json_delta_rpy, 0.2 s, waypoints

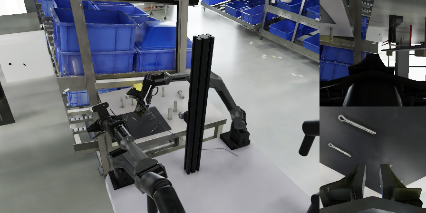R 304 101 37, 23 15 -96, -67 74 -4, 22. L 185 337 135, 89 16 -42, -18 98 -3, 0. Camera -811 448 870, 77 -31 -56, -38 -93 0

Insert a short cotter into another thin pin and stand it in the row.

{"right": {"position": {"x": 7.0, "y": 37.7, "z": 12.7}, "rotation": {"roll": 12.0, "pitch": -8.9, "yaw": -20.5}}, "left": {"position": {"x": 0.5, "y": -0.3, "z": 0.3}, "rotation": {"roll": -0.3, "pitch": 0.3, "yaw": -0.6}}}
